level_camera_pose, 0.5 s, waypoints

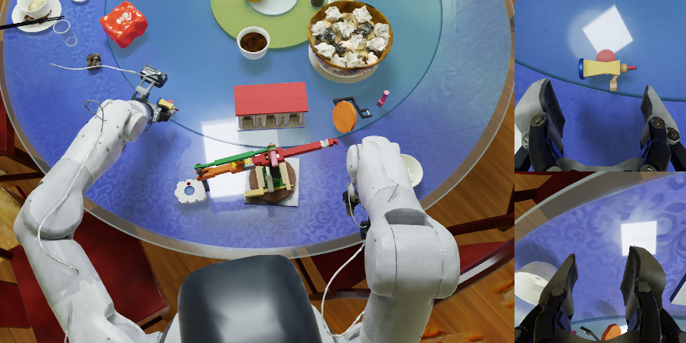R 265 1034 295, 11 98 -14, -99 11 1, 47. L -300 1067 620, 17 77 61, 91 12 -40, 84. Camera 1139, -1 93 36, 100 1 0
R566758324511598486401511501047 L425767405517577561591512460084

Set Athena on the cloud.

R566758324511598486401511501048 L428774410518577561591511460085
